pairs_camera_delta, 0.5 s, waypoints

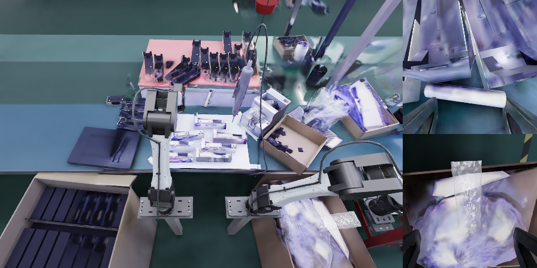R 635 308 804, 11 53 84, 9 84 -54, 98. L -222 -85 1037, -67 22 71, 31 -78 54, 68. Camera 843, 1 -54 -84

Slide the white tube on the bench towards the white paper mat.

R: grip=+1 | L: position x=+12 y=-18 z=-16 rotation rx=+0.6 ry=+5.0 rz=+6.9 grip=-1
